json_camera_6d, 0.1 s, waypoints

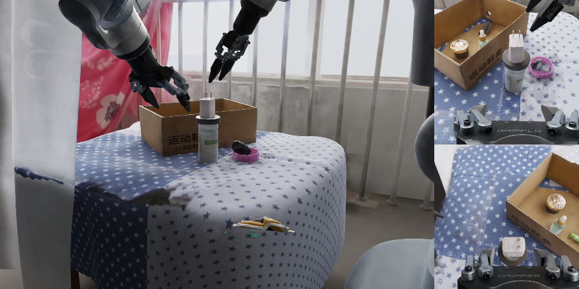R -2 -160 897, -46 79 42, 39 -24 89, 57. L -95 -79 799, 31 54 78, 89 12 -43, 78. Camera 298, 0 -96 -27
{"right": {"position": [-0.002, -0.160, 0.897], "rotation": [-0.798, -0.569, 0.199, 0.393, -0.240, 0.888], "gripper": 0.057}, "left": {"position": [-0.095, -0.079, 0.799], "rotation": [0.329, -0.833, 0.445, 0.893, 0.120, -0.434], "gripper": 0.078}}

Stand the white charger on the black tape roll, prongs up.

{"right": {"position": [-0.001, -0.166, 0.895], "rotation": [-0.793, -0.575, 0.202, 0.401, -0.242, 0.884], "gripper": 0.058}, "left": {"position": [-0.095, -0.079, 0.799], "rotation": [0.321, -0.834, 0.448, 0.896, 0.115, -0.428], "gripper": 0.078}}
